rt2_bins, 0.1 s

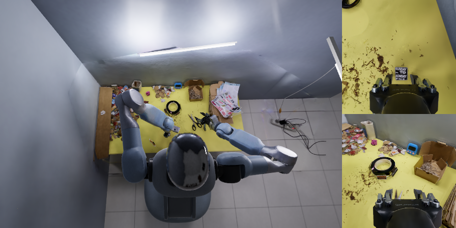R 418 -171 127, 60 43 -67, 59 -81 1, 56. L 300 71 13, 0 0 -100, -92 38 0, 47. Camera -22 53 1408, 33 -1 -94, -2 -100 0

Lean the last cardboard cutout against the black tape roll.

0 128 128 128 128 128 128 117 128 128 128 128 128 128 142
